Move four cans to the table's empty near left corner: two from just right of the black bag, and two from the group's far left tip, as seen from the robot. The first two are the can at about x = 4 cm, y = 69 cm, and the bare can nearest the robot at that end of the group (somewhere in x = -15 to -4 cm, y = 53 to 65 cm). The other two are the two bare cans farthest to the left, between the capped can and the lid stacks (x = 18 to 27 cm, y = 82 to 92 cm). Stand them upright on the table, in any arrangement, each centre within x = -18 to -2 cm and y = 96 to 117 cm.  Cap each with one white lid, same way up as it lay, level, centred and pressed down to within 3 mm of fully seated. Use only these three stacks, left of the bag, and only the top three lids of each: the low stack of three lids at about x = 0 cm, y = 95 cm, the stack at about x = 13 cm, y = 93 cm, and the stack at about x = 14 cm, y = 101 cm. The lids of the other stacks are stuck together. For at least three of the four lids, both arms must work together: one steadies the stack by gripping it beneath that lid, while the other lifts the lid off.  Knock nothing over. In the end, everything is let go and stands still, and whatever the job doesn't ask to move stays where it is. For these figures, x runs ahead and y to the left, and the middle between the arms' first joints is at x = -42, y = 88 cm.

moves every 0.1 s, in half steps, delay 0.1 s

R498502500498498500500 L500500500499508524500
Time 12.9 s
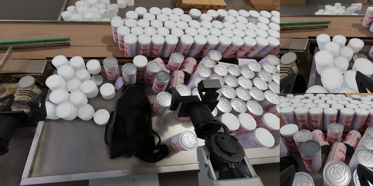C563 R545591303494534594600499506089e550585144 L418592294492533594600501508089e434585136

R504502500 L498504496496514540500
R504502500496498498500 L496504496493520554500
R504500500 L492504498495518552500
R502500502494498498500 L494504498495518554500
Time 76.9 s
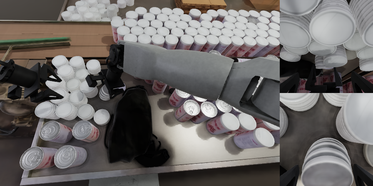C563 R470631318465592480450500587078e573550268 L432609308545588515468500595076e343518223

R498510500
R498506498
R498504498
hold
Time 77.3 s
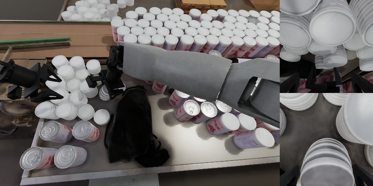C563 R470633318465592481451500587078e573550268 L432609308545588515468500595076e343518223

hold
hold
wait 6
R500500500500500500495
R500500500500500500495
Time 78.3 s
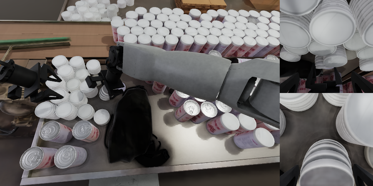C563 R469633318465592481451500587077e573550268 L432609308545588515468500595076e343518223

R500498500500500500494
R500500500500500500494
R500500500500500500494
R500500500500500500494
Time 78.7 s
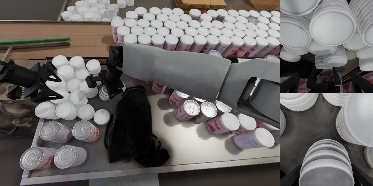C563 R469633318465592481451500587068e573550268 L432609308545588515468500595076e343518223

R500500500500500500494
R500500500500500500494
R500500500500500500495
R500500500500500500495
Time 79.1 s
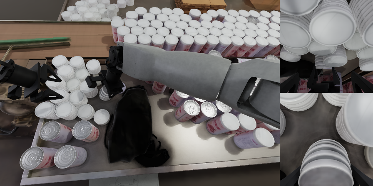C563 R469633318465592481451500587064e573550268 L432609308545588515468500595076e343518223

R500494500500500498507
R500490500
R498490502502500496500
R498494498502500494500
